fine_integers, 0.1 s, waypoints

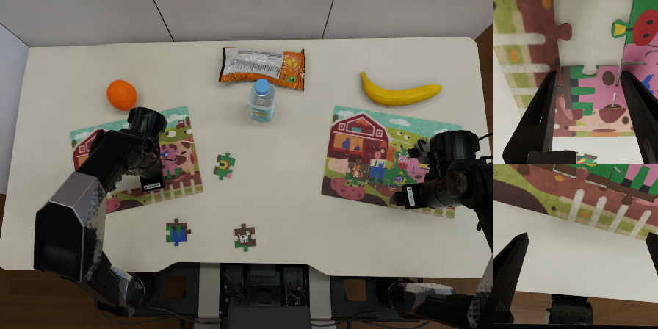R 222 -331 68, 0 1 -100, 11 -99 -1, 97. L 288 255 16, -1 0 -100, 98 22 -1, 53. Camera 147 -2 849, 19 5 -98, 1 -100 -5
22234,-33139,6769,-31274,-1773,-60,9735,28810,25520,1584,-19594,-24487,53,5314

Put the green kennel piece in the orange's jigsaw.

22212,-33176,6779,-31345,-1778,-77,9760,28810,25521,2584,-19573,-24493,102,5242
